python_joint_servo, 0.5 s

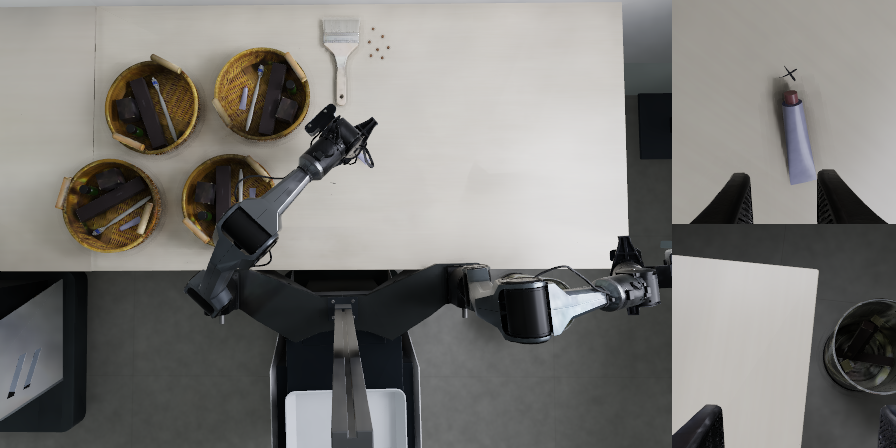R joints -85 79 -50 0 38 0, 28 -629 162, 6 -46 -88, -100 -8 -3, 56. L joints -43 126 -102 -1 64 -84, 335 -27 97, 11 -9 -99, 63 -76 14, 24. Camera 110 2 1146, 4 1 -100, -3 -100 -1
right.servo_j([-1.480, 1.383, -0.873, 0.008, 0.660, 0.001])
right.gripper.move(0.056)
left.servo_j([-0.755, 2.197, -1.782, -0.016, 1.117, -1.468])
left.gripper.move(0.024)

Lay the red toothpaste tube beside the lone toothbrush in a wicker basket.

left.servo_j([-0.794, 2.245, -1.845, -0.023, 1.129, -1.546])
left.gripper.move(0.025)
